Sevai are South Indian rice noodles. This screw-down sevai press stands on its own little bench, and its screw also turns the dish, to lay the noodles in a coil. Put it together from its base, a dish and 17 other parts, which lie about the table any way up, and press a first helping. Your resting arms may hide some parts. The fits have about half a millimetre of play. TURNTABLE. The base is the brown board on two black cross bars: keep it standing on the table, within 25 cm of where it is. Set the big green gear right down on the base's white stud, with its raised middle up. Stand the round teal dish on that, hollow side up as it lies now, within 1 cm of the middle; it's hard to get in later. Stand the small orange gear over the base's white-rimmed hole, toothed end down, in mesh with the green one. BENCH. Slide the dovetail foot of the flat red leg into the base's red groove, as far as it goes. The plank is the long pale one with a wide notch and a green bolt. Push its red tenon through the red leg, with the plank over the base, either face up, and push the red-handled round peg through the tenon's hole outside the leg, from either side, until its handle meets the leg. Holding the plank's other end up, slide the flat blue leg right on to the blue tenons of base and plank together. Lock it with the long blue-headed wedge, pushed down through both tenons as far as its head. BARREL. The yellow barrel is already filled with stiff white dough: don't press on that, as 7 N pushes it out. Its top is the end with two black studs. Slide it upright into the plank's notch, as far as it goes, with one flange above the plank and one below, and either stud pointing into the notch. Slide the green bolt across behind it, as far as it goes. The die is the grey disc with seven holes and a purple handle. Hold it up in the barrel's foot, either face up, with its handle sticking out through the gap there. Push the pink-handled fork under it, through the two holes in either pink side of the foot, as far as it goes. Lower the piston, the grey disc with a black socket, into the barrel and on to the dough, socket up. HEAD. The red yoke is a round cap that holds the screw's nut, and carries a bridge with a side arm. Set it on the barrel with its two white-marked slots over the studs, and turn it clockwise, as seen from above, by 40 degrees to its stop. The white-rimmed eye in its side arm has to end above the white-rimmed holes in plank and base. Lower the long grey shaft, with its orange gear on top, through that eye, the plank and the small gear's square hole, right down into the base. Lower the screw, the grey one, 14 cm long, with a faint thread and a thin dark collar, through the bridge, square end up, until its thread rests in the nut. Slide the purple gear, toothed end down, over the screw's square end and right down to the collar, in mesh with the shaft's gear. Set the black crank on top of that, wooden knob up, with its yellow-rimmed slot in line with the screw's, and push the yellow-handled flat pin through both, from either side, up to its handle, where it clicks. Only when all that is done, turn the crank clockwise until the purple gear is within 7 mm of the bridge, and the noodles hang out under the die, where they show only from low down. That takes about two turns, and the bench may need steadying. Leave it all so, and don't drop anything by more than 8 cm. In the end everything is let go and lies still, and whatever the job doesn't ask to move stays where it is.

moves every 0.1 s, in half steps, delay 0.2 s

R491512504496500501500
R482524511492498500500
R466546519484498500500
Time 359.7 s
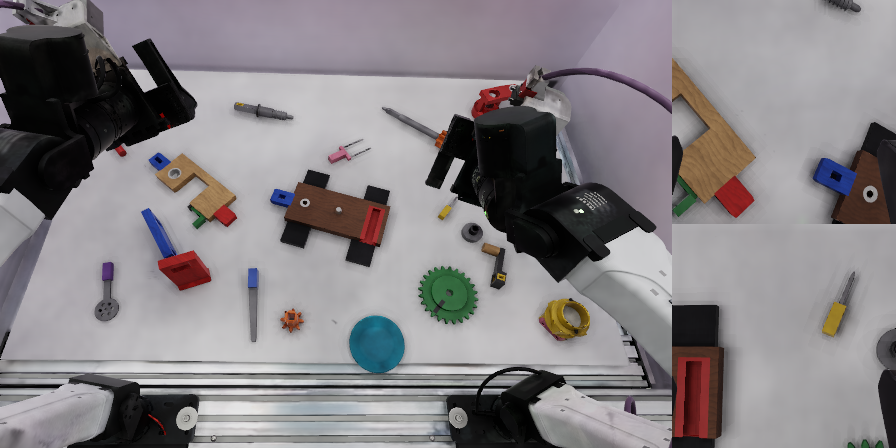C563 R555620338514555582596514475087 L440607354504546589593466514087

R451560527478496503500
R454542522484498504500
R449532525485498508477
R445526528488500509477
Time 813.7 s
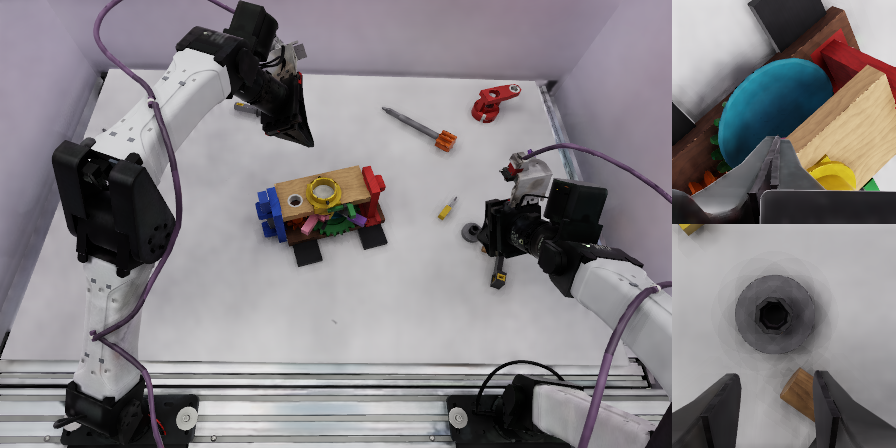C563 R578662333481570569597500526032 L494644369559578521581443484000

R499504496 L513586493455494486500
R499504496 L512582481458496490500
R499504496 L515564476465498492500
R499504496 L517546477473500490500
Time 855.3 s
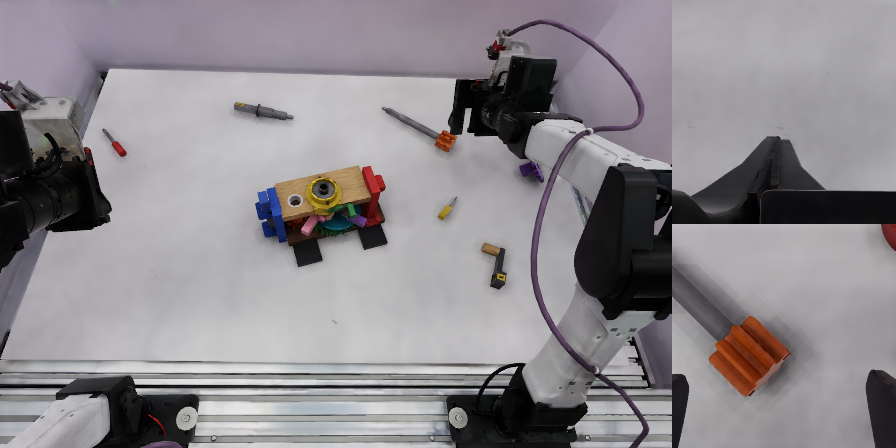C563 R575649393493556582600501508077 L419624323494572569600500509000

R582542558510524500500
R575538554510524500500
R568536551510522500500
R558534543508520500500
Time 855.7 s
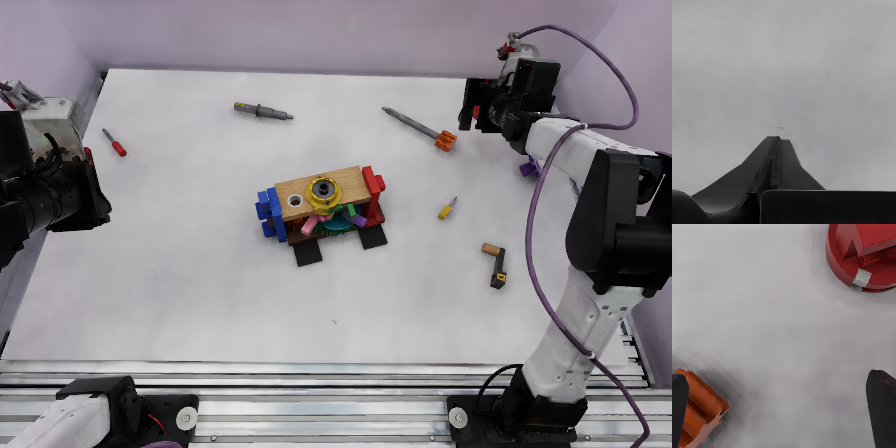C563 R584656401499554584600501501077 L419624323494572569600500509000

R548532537506518501500
R543528531506516501500
R532518521506514501500
R524510523506512501500
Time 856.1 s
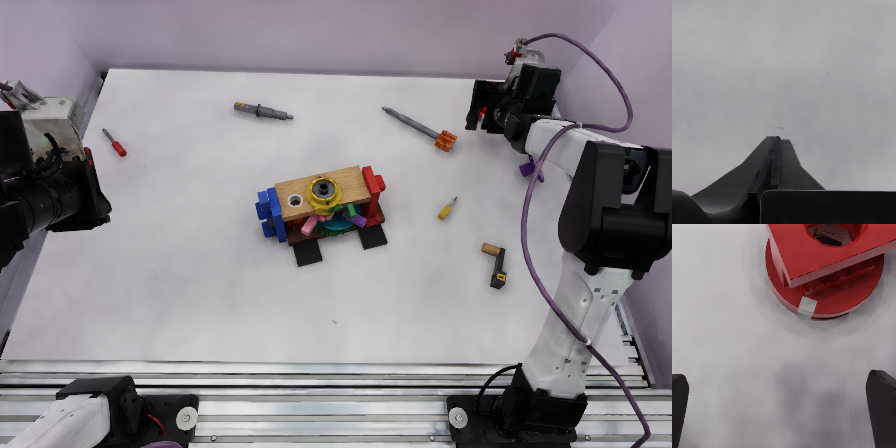C563 R591662407504554584600500495077 L419624323494572569600500509000

R521504526506510501500
R518502531508510500500
R517508527506510501500
R517512520504510501500
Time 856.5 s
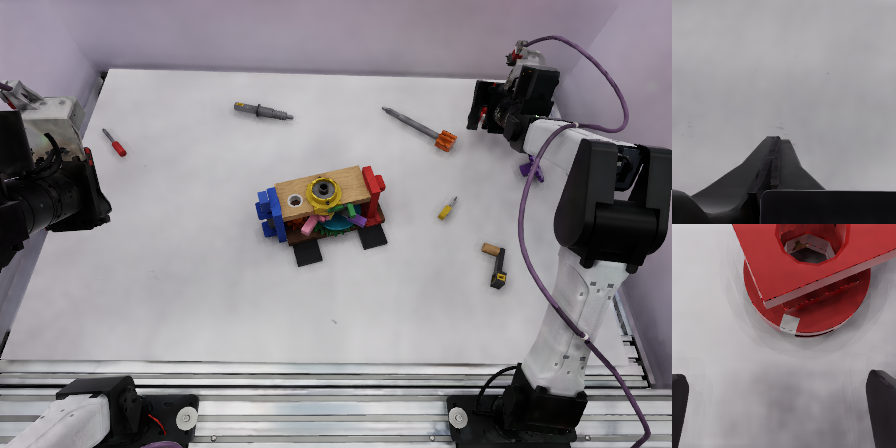C563 R593664410505553585600500494077 L419624323494572569600500509000

R517512520504510501500
R517510520504510501500
R516508517504510501500
R515506511502510501500
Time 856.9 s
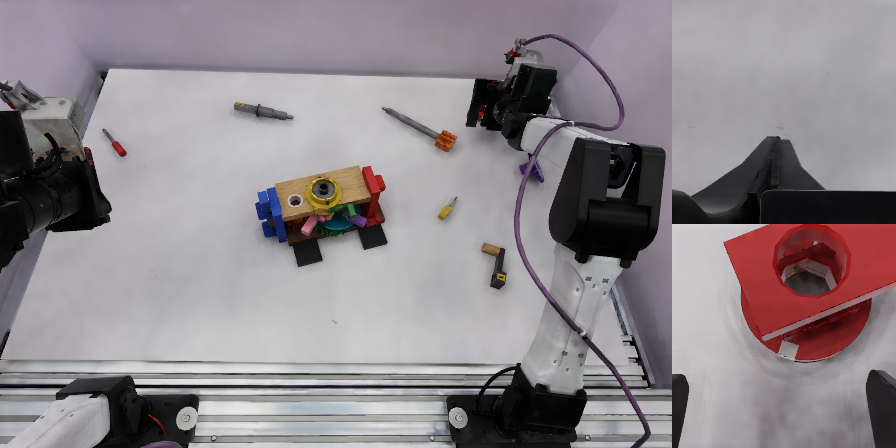C563 R594666413505552585600500494077 L419624323494572569600500509000

R516506506502510501500
R516504504502510500500
R515506502502510500500
R515508502502510500500
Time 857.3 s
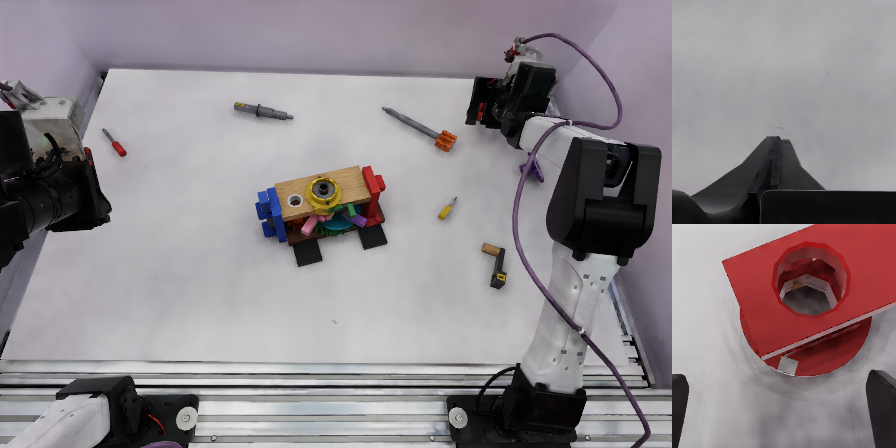C563 R594666414505551586600500494077 L419624323494572569600500509000

R513508501502508501500
R511504501502506501500
R507500502
hold
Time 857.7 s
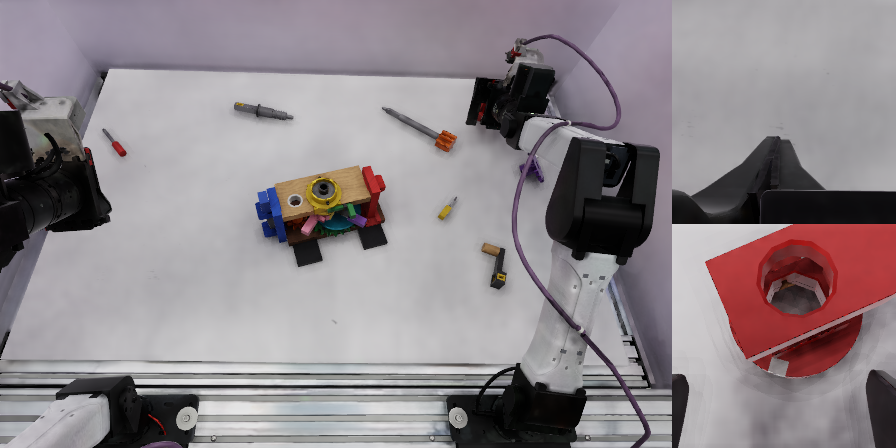C563 R595667414508551585600500491077 L419624323494572569600500509000

hold
R496502499
R496504499
R497504497
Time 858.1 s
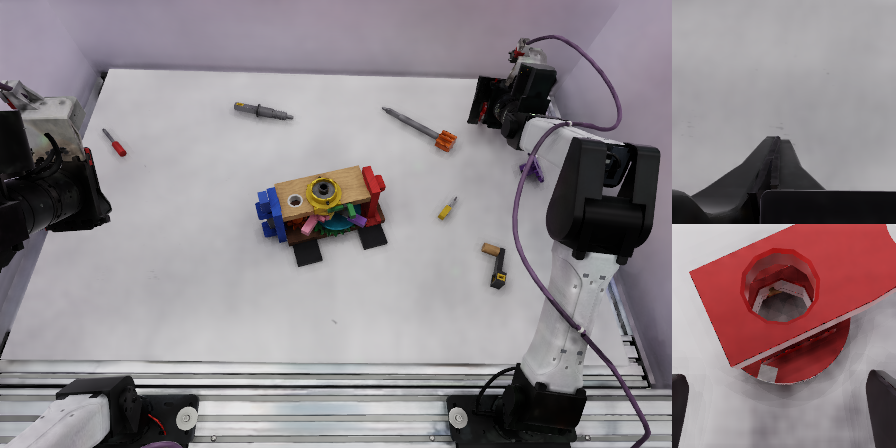C563 R596666415509550586599501489077 L419624323494572569600500509000

R497504497
R497504497
R497504497
R497504497
R502514508
R505520519
R508524525
R509516529
R506504525
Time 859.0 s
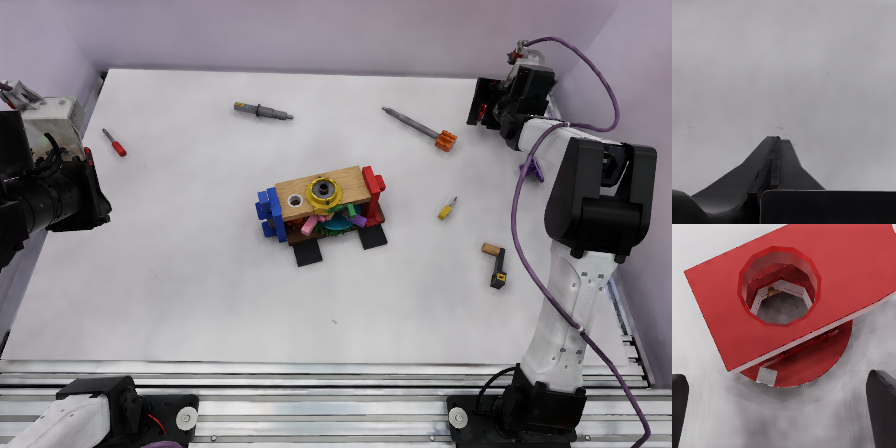C563 R596668416509551586599501489077 L419624323494572569600500509000

R506494525
R506492523
R505498519
R504506516
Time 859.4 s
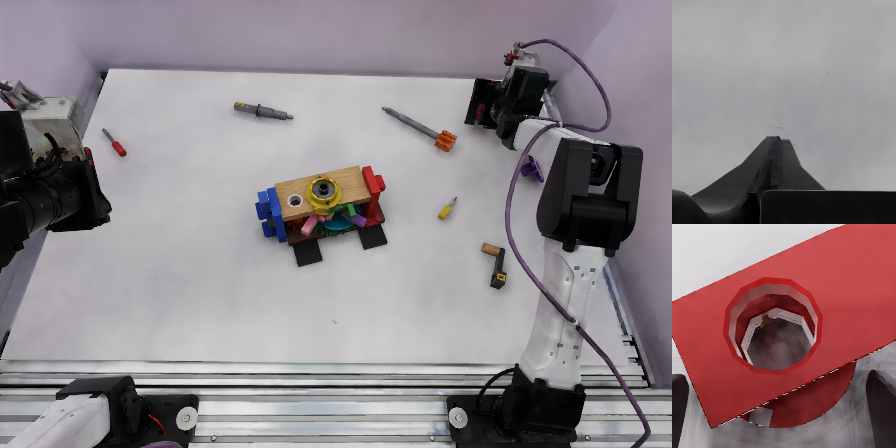C563 R597671420509550586599501489077 L419624323494572569600500509000

R503508512
R504504507
hold
R502494501
